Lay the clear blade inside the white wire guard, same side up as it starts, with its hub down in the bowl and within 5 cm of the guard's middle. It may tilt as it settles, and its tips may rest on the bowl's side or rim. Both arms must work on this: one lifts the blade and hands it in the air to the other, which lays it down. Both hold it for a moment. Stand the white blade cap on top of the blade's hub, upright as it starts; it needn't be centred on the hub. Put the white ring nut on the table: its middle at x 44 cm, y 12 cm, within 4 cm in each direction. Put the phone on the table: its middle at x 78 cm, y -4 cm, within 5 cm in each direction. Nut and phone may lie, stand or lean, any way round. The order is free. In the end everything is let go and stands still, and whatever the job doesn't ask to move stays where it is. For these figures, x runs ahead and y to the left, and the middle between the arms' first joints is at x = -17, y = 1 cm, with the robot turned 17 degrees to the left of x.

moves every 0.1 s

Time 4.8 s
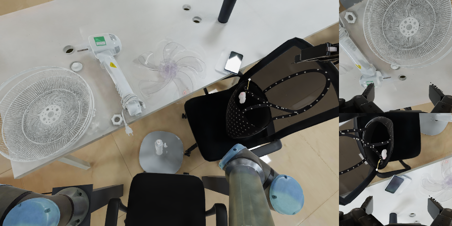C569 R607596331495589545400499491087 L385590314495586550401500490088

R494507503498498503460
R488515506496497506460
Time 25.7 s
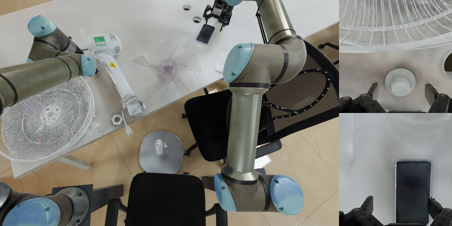C569 R574677452500600499409501540087 L406688382513598517419500558077

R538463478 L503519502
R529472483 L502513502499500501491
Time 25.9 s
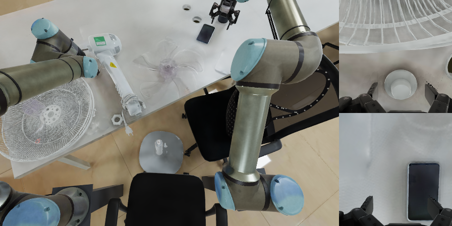C569 R581671448500600499409501541087 L406691383513598517419500558077

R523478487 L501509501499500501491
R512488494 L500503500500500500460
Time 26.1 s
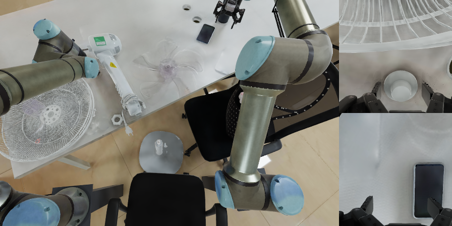C569 R584668446500600499409501540087 L406692383512598517419500558068

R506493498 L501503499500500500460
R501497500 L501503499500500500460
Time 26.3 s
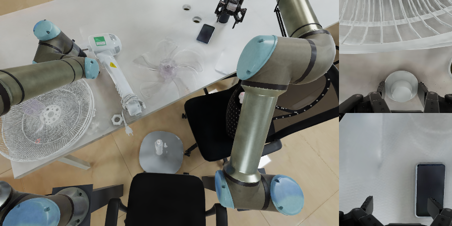C569 R585667445500600499409501541087 L406692383512598517419500558056

R500498500 L500502500499500500460
L500502500499500500460
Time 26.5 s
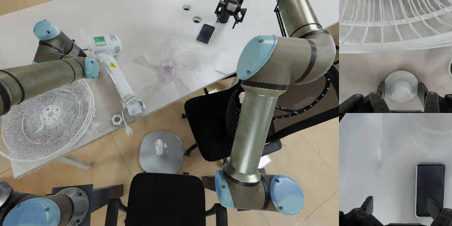C569 R585667445500600499409501541087 L406692383512598517419500558056

R501498500 L500502499499500500460
R501498500 L499502499
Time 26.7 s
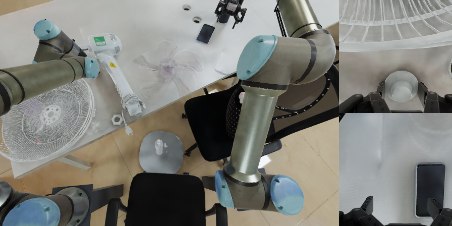C569 R585667445500600499409501541087 L406692383513598517419500558056

R501498500 L499502499
R500498501 L499502499
R500498500 L499502499
R500498500 L499502500
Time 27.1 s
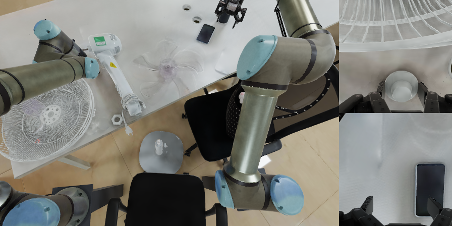C569 R585667445500600499409501541087 L406692383512598517419500558056

R501499500 L499502500
R501498501
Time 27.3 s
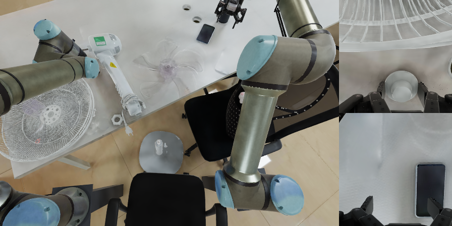C569 R585667445500600499409501541087 L406692383512598517419500558056

R500498500
hold
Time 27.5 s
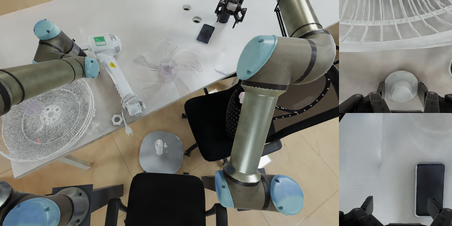C569 R585667445500600500409500541087 L406692383512598517419500558056

hold
hold
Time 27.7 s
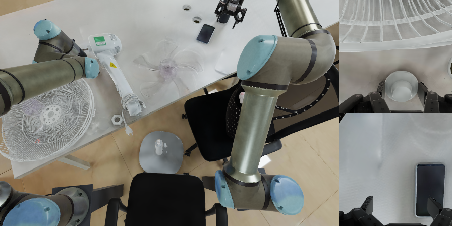C569 R585667445500600499409501541087 L406692383512598517419500558056

L498490498
L497479496
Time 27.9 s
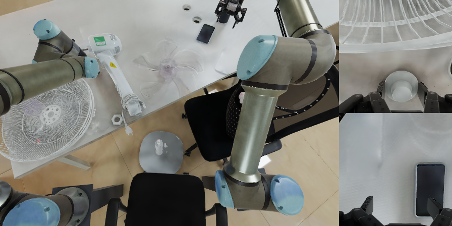C569 R585667445500600500409500541087 L406691382512598516419501558056

L495456494
L495440494
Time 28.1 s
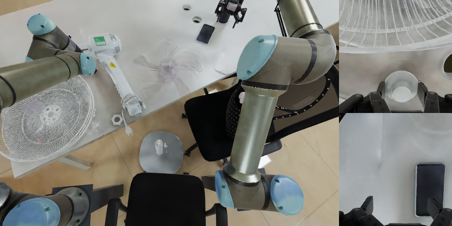C569 R585666445500600500409500541087 L405683381512598516419501558056

L494436492
L494443492
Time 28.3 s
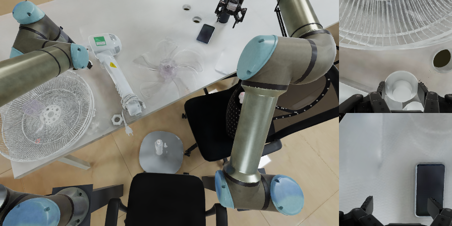C569 R585666445500600500409500541087 L404672379512598516419501558056

L484455478
L474461466
